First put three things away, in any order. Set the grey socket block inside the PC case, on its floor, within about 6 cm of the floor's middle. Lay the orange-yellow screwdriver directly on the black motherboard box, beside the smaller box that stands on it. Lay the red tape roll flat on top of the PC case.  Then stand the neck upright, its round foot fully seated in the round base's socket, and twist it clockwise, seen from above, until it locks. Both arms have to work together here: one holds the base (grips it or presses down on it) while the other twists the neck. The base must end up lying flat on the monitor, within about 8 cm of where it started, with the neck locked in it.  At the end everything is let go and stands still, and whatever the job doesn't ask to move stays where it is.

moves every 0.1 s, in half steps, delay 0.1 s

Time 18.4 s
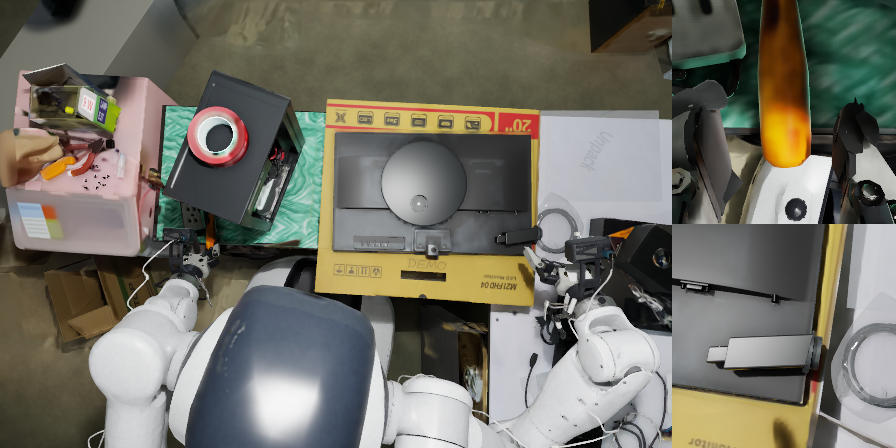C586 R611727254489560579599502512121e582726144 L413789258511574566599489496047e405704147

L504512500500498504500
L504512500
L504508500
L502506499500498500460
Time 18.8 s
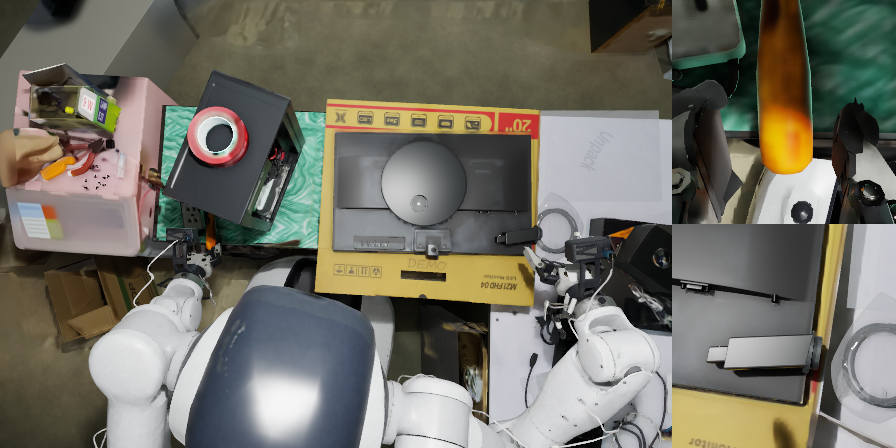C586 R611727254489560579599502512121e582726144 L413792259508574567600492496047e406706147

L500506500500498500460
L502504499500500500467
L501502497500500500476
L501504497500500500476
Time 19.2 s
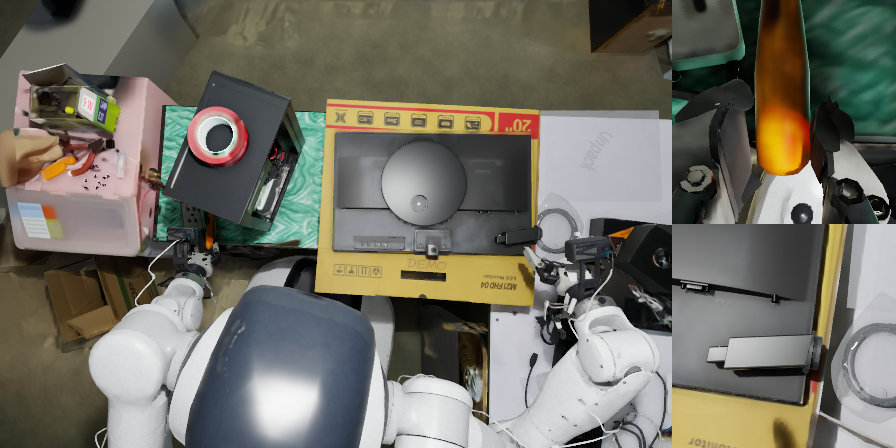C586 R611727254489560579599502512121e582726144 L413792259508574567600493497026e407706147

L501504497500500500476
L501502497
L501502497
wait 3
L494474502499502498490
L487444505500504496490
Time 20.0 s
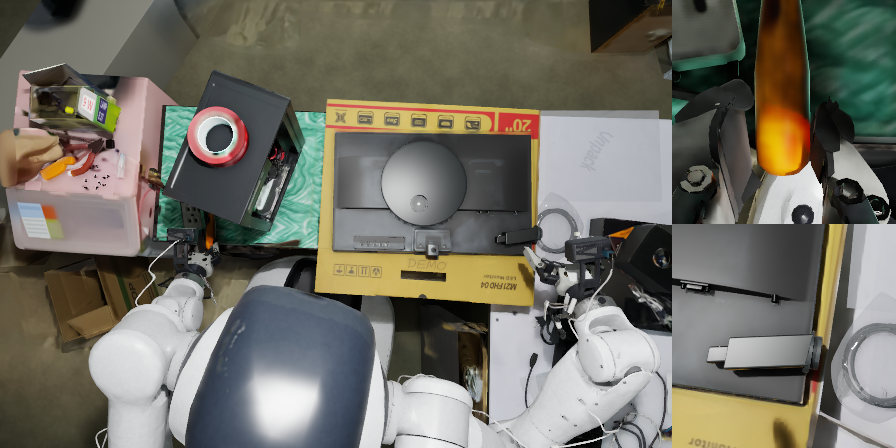C586 R611727254489560579599502512121e583726144 L413792259508574567600492497026e407705147

Re508476480 L480422514505504496490
Re511470477 L485448510
R501504497 L473460519508506497490
L460456530511510490490
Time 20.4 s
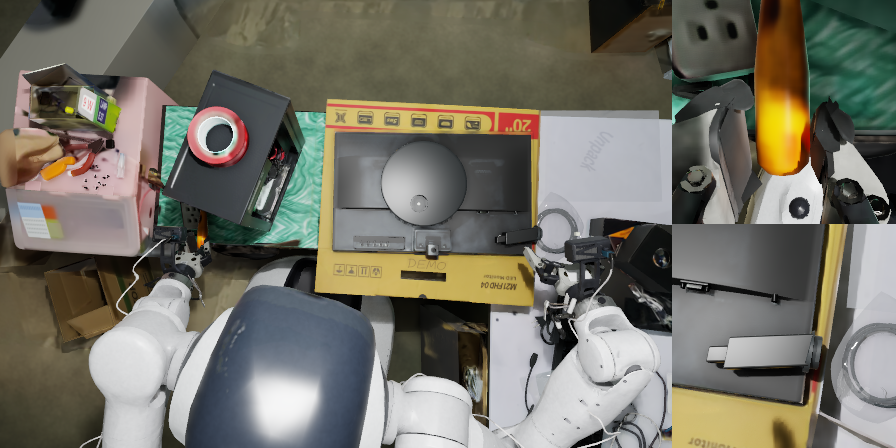C586 R611727254489560579599502512121e583723142 L410782260512573567599488495026e404701146

L462468525509506497490
Re506476483 L463468527507508495490
Re508474482 L462456535507512489490
L455444546508512493490e457514522
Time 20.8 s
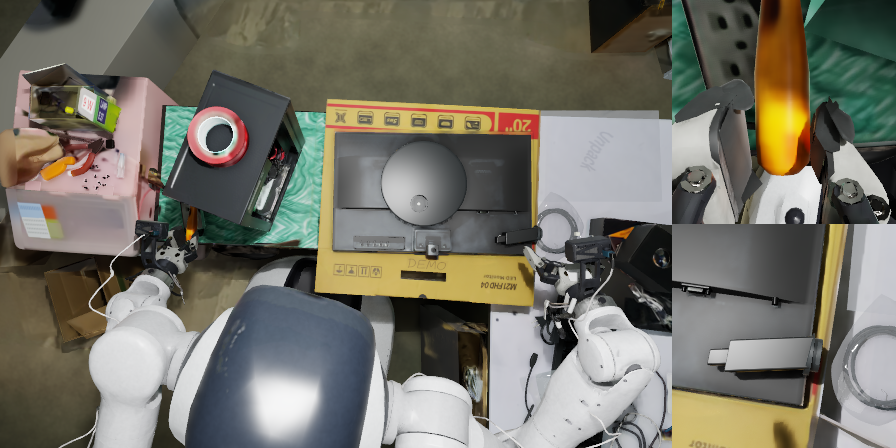C586 R611727255489559580599502512121e584722141 L405776263521569569598481489026e399700147

L464442547508512493490e458514524
L472442545509510495490
L480440544507510495490
L489436545505510496490
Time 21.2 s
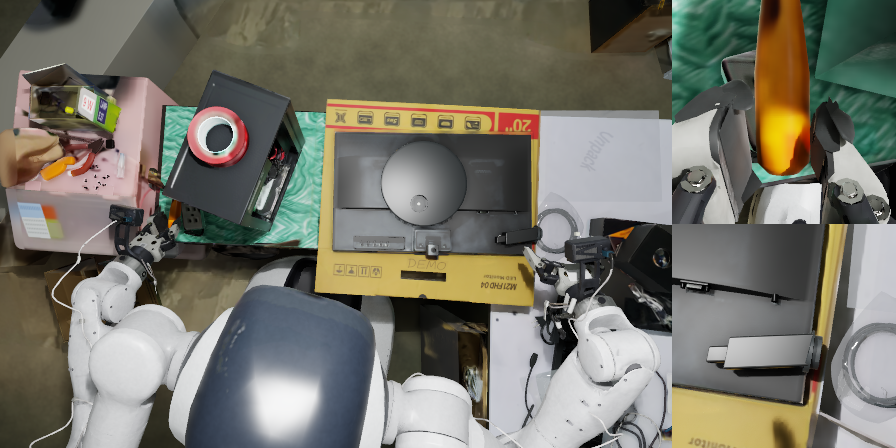C586 R611727254489560579599502512121e584720140 L398765272532565569595474480026e389702152

L492432548505512496490
Re503486490 L495452534506508498490
Re503486490 L499452532504506500490
L507442536501508497490
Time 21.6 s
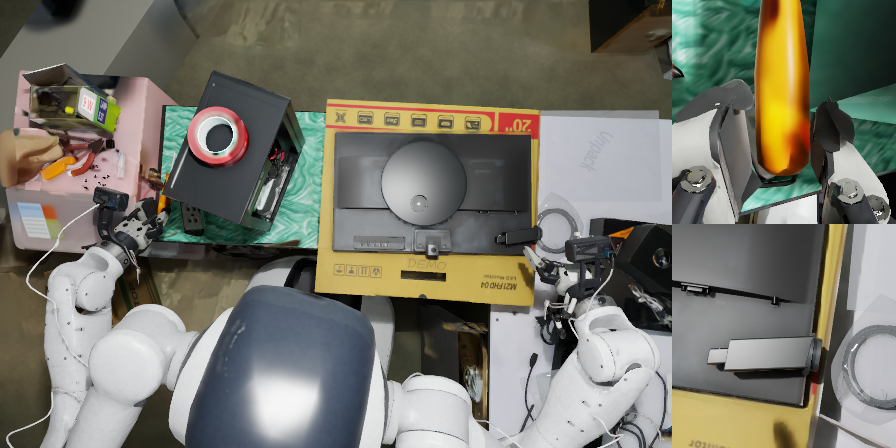C586 R611727255489560580599502512121e585719139 L397755279538562568593472475026e381703157

L508428546504510499490
L505450532504508500490
L509450529504508500490
L514440533502508499490
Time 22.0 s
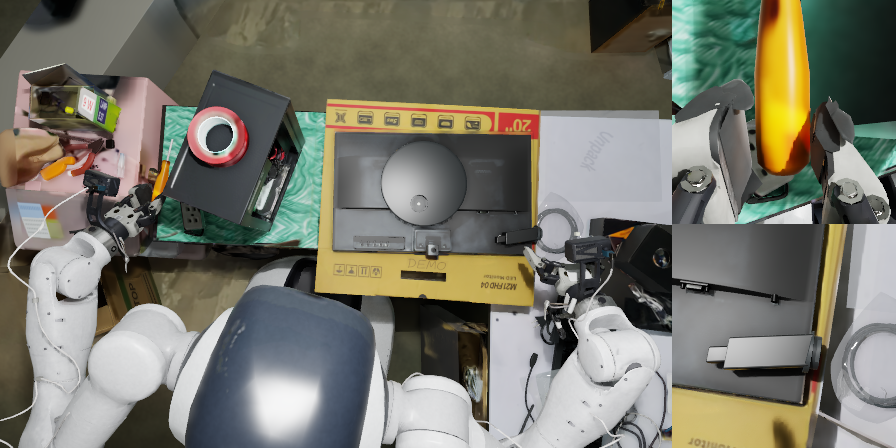C586 R611727255489560579599502512121e585719139 L398745285543562566590470470026e373702164

L513430542503508501490
L511450530503506501490
L513450529503506503490e476508539
L519442534503508501490e470508552
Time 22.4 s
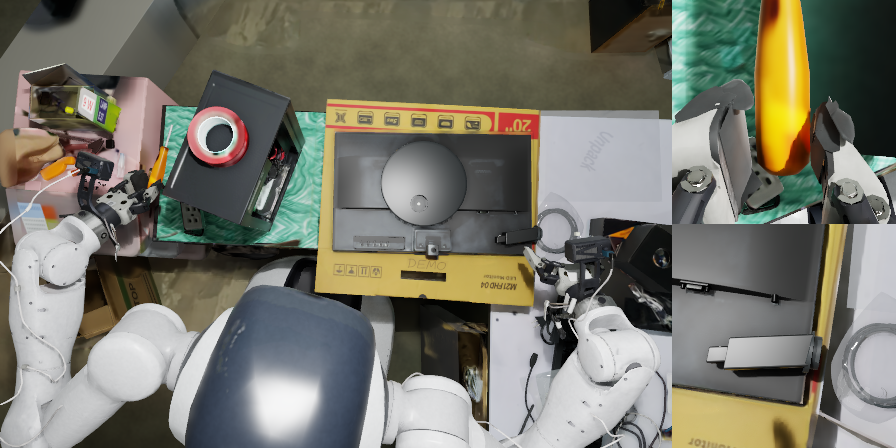C586 R611727255489560579599502512121e585718139 L400735291546562563589469466026e366702172

L523428540504510500490
L514450527503506501490
R486492507500494496500 L517452528503506501490
R471484515502488493500 L524442531503508501490e475506565
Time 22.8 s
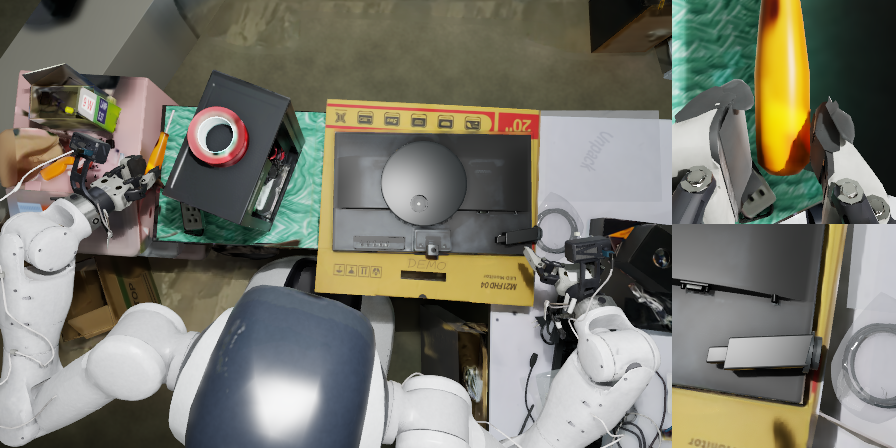C586 R610727255489560579599502512121e585718139 L404725296549563561587469462026e360702182

R463480520503484490500 L528430536503510503490e473506578
R473488514502488493500 L520448527504506500490
R475488513500488494500 L524452525504508500490
R468484516502484493500 L532444529500510500490
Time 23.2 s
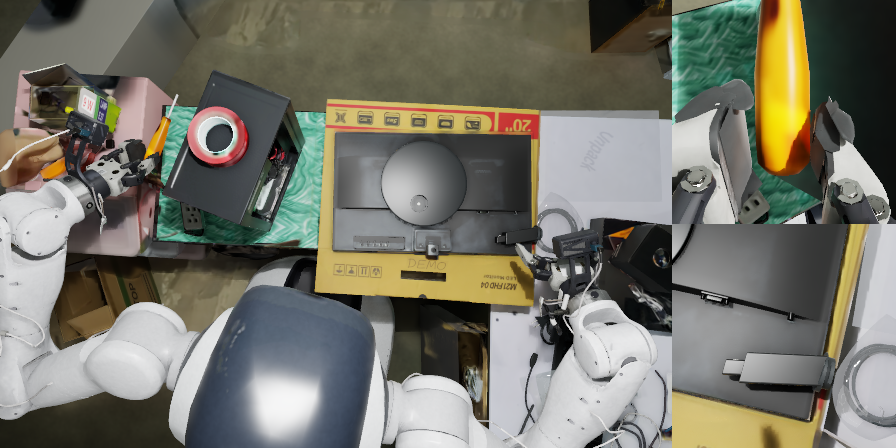C586 R605724258486560579598496521121e587717140 L408715301552563558585470457026e356702194

R460480519503482490500 L536432534501512502490e480480584
R474488512502490493500 L522456524503506501490e491496557
R473486514502488493500 L527456522504508500490
R465484520502484493500 L539448524500512500490
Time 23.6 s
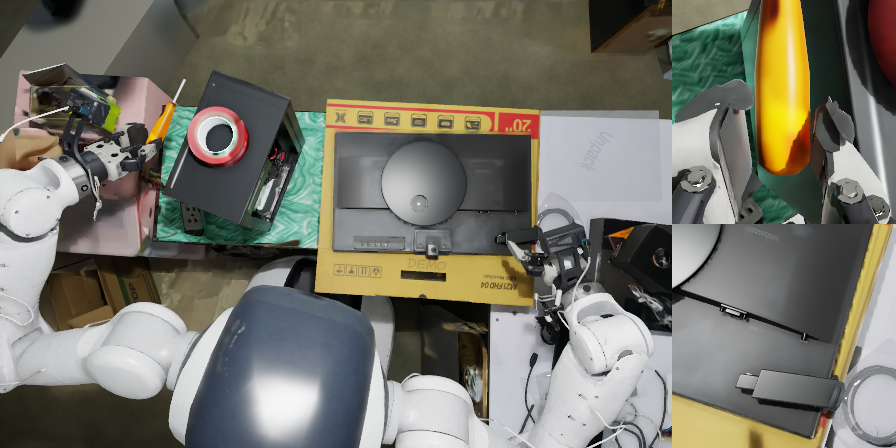C586 R599721261481560578595491529121e590714142 L413706306555564554583470452026e352698207

R461480521501482491500 L541444525501512502490
R459480522503480490500 L541448525501512502490
R451476524503478490500 L548446525501514502490
R464484518502484493500 L537460520501510502490
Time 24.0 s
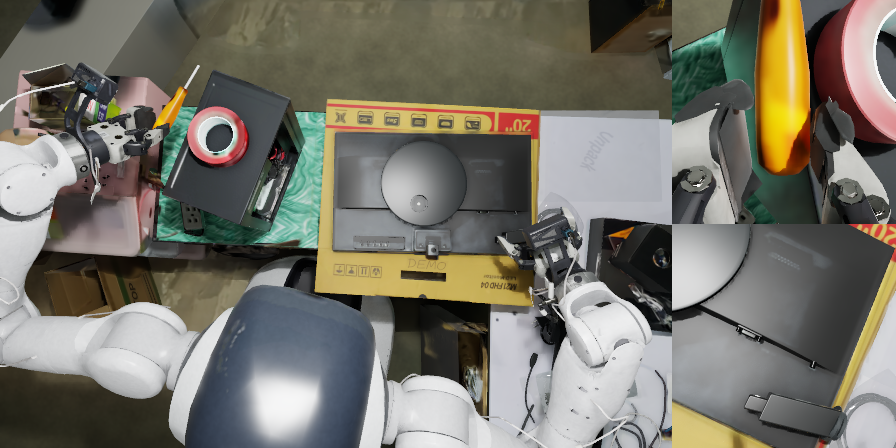C586 R592716265475560576590485541121e595711146 L421696311559565548578469446026e351689218

R460480519503482490500 L539462518500512500490
R450476525502478489500 L549460518500516500490e506452551
R441472530504474488493 L558456519503518501490
R443474530504474488493 L561458516500518500490
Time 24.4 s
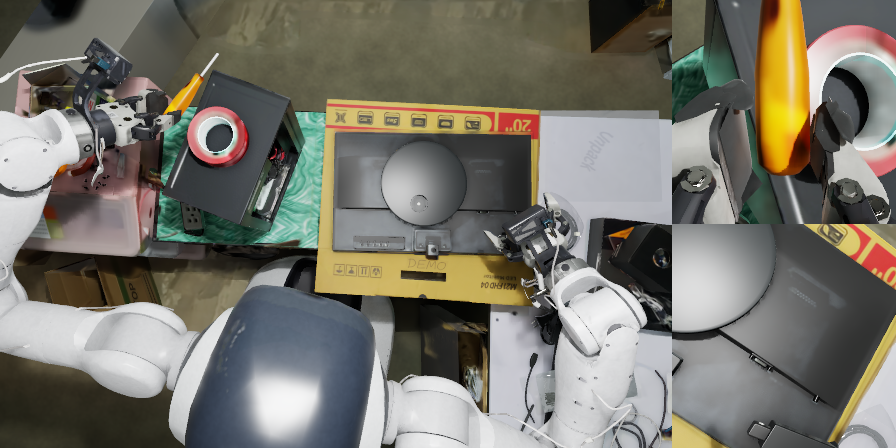C586 R584712269470560574584479551121e599706149 L429690314562566542574469440026e351680227

R445476529502474489488 L565464514500520500490
R445474529502474489491 L567468514500522500490
R445474529501476487487 L567476509498522501490
R444476527501476487491 L569480507498522501490
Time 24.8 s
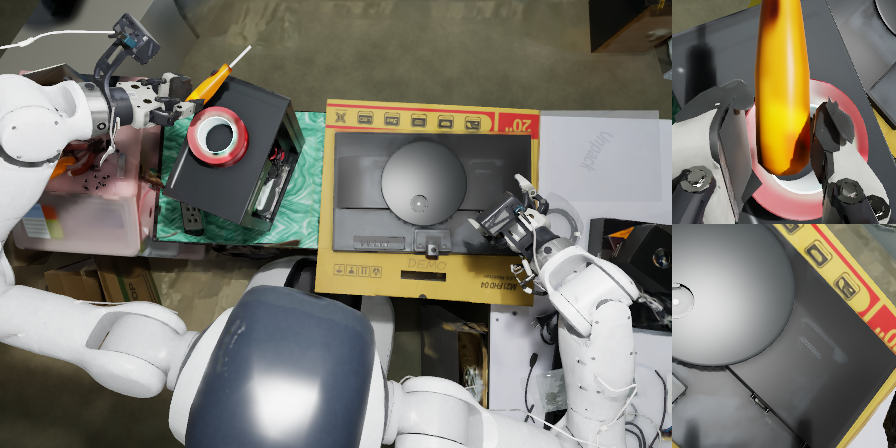C586 R571706276460561569570471566107e606693158 L443682317569566531562468429026e355666238

R444476527502476489487 L572488503498522501490
R447476528502476489491 L573492501498522501490
R447478528502476489488 L573496496498524501490
R447480528500476489492 L573498496497524499490
